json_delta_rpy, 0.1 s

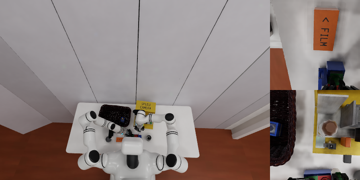R 299 -45 108, 0 0 -100, -2 -100 0, 12. L 258 18 54, 1 -51 -86, 100 2 -1, 12. Camera -96 -8 1435, 52 1 -85, 4 -100 1

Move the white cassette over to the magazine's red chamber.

{"right": {"grip": 0.00}, "left": {"grip": 0.40}}
